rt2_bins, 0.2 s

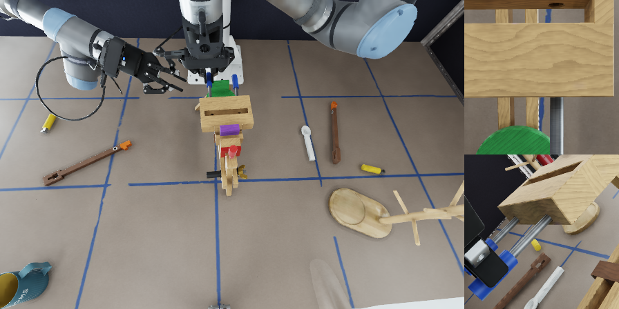R 377 -99 265, 25 89 -38, 61 -45 -66, 27. L 400 -15 310, -10 1 -99, 5 -100 -2, 15. Camera 807 5 703, -41 7 -91, 6 100 5

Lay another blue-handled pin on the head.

0 128 128 128 128 128 128 177 130 128 127 128 128 128 255
